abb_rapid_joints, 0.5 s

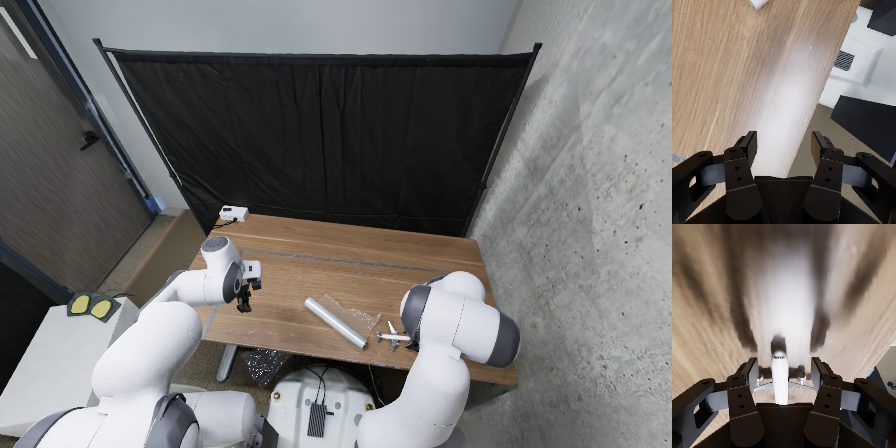R joints -4 18 -21 -144 51 134 -24, 371 -343 27, 0 52 -86, -100 -1 0, 50. L joints 8 -30 -3 -157 -7 128 37, 361 272 239, 2 -6 -100, -95 -31 0, 50. Camera -90 -57 1151, 69 4 -72, 9 -100 3
T_ROB_R: MoveAbsJ [-3.6,17.7,-20.9,-144.4,51.1,133.7,-24.2], vmax, fine, tool0;
T_ROB_R: g_MoveTo 50.0;
T_ROB_L: MoveAbsJ [8.0,-29.7,-3.4,-156.9,-6.8,127.8,36.5], vmax, fine, tool0;
T_ROB_L: g_MoveTo 50.3;

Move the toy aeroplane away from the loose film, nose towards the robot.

T_ROB_R: MoveAbsJ [8.5,-1.5,-19.7,-158.1,20.8,153.5,15.1], vmax, fine, tool0;
T_ROB_R: g_MoveTo 49.7;
T_ROB_L: g_MoveTo 50.4;
